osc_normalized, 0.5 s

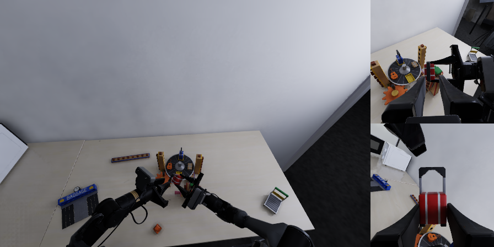R 264 4 278, 57 82 4, 70 -51 50, 40. L 224 66 352, 59 -65 -48, -66 -73 19, 22. Camera -40 7 971, 69 -4 -72, -3 -100 2

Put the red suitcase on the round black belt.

[0.000, 0.000, 0.000, 0.000, 0.000, 0.000, 0.47, 0.094, -0.067, -0.068, -0.009, 0.012, 0.013, 0.58]
